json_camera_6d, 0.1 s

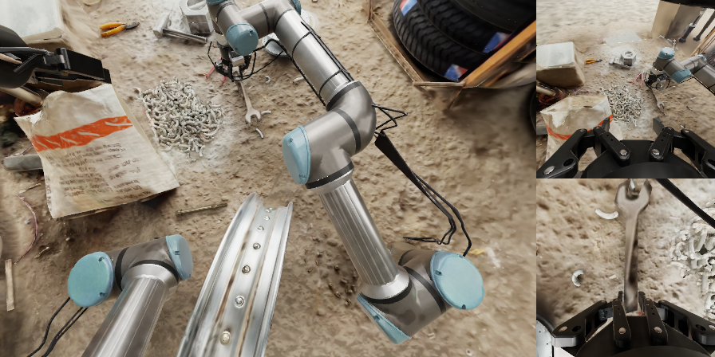R -128 -414 847, 1 26 97, -93 37 -9, 34. L -335 -183 382, 3 -24 97, 100 -2 -4, 88. Camera 734, -3 -27 -96
{"right": {"position": [-0.128, -0.414, 0.847], "rotation": [0.379, 0.893, -0.243, -0.925, 0.369, -0.089], "gripper": 0.034}, "left": {"position": [-0.335, -0.183, 0.382], "rotation": [-0.029, -0.971, -0.238, 0.999, -0.021, -0.038], "gripper": 0.088}}

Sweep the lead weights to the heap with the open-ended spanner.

{"right": {"position": [-0.099, -0.442, 0.842], "rotation": [0.757, 0.635, -0.154, -0.654, 0.738, -0.167], "gripper": 0.000}, "left": {"position": [-0.335, -0.183, 0.382], "rotation": [-0.029, -0.971, -0.238, 0.999, -0.021, -0.038], "gripper": 0.088}}
